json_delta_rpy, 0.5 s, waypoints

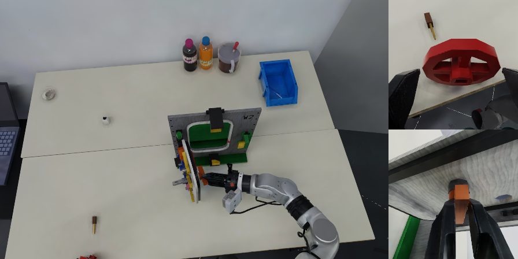R 325 -15 184, 27 94 -20, 39 8 92, 11. L 125 361 45, 82 -29 -50, -33 -94 1, 81. Camera 79 22 1017, 44 -2 -90, -8 -100 -2

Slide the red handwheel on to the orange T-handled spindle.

{"right": {"position": {"x": 0.1, "y": 0.0, "z": -0.1}, "grip": 0.00}, "left": {"position": {"x": 7.5, "y": -3.7, "z": -4.3}, "rotation": {"roll": 0.5, "pitch": -0.1, "yaw": -0.6}, "grip": 1.00}}
